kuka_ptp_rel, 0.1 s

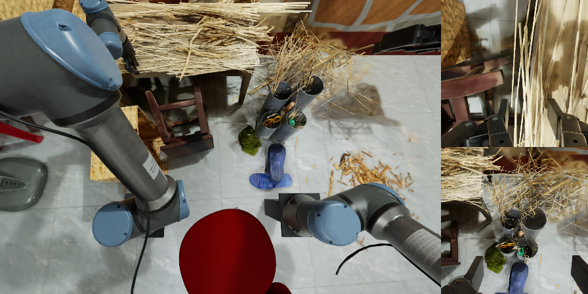R joints -72 -53 -111 -76 82 15, 375 -358 859, 51 2 -86, 2 -100 -2, 88. L joints -70 -124 -95 -51 90 -79, 649 400 432, 0 0 -100, 99 15 0, 42. Camera 82 14 1183, 24 -1 -97, 0 -100 1

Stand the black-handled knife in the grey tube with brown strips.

L: PTP_REL {A1 -0.03, A2 -0.17, A3 0.07, A4 0.10, A5 0.00, A6 -0.03}
L: GRIP(41.5)
